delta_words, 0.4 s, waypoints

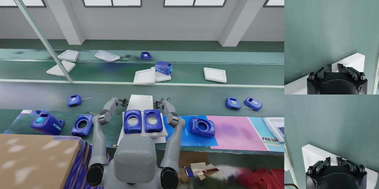R 132 1188 851, -36 74 57, 0 61 -79, 16. L -189 1191 881, 38 76 52, 16 -61 78, 16. Camera 1191, -1 76 65, 100 1 0

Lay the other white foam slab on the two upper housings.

R left 5 up 4 away 2 tipaway 0 close 1 L right 6 up 4 tipaway 0 close 1
